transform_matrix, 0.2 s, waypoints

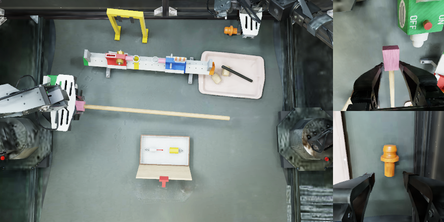R 369 -246 58, -1 8 -100, 100 -6 -1, 40. L 99 260 85, 6 -5 -100, 99 -9 6, 30. Camera -1 4 897, 10 -1 -99, 0 -100 1
right matrix: 0.064 0.998 -0.008 0.369 0.994 -0.063 0.085 -0.246 0.084 -0.013 -0.996 0.058; gripper: 0.040
left matrix: 0.090 0.994 0.057 0.099 0.995 -0.088 -0.050 0.260 -0.045 0.061 -0.997 0.085; gripper: 0.030

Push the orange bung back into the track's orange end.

right matrix: 0.074 0.997 -0.018 0.368 0.994 -0.072 0.077 -0.249 0.076 -0.024 -0.997 0.054
left matrix: 0.064 0.997 0.042 0.103 0.998 -0.063 -0.014 0.254 -0.011 0.042 -0.999 0.038; gripper: 0.000
